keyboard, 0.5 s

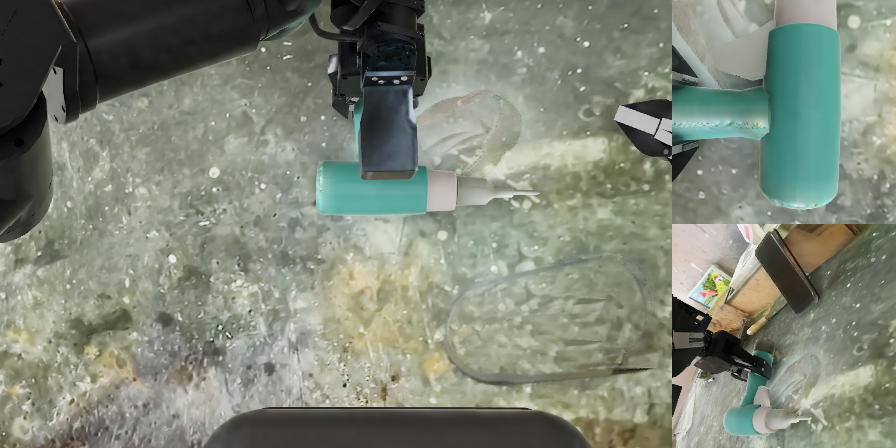R 201 649 217, -65 55 53, -34 41 -84, 0. L -8 831 302, -8 100 -5, -100 -8 0, 41. Camera 857, -5 98 21, 100 6 0

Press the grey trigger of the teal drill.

L> z16
